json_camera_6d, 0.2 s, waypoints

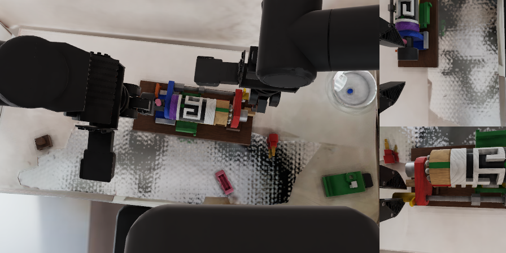R 147 -64 818, 8 15 99, 13 -98 14, 16. L -118 -39 739, 2 3 100, -99 -12 3, 58. Camera 855, 0 -21 -98
{"right": {"position": [0.147, -0.064, 0.818], "rotation": [-0.989, -0.116, 0.096, 0.129, -0.982, 0.140], "gripper": 0.016}, "left": {"position": [-0.118, -0.039, 0.739], "rotation": [-0.122, 0.992, -0.025, -0.992, -0.122, 0.026], "gripper": 0.058}}

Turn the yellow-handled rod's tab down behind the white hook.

{"right": {"position": [0.146, -0.065, 0.817], "rotation": [-0.990, -0.108, 0.096, 0.127, -0.966, 0.227], "gripper": 0.000}, "left": {"position": [-0.117, -0.039, 0.739], "rotation": [-0.123, 0.992, -0.024, -0.992, -0.122, 0.025], "gripper": 0.058}}
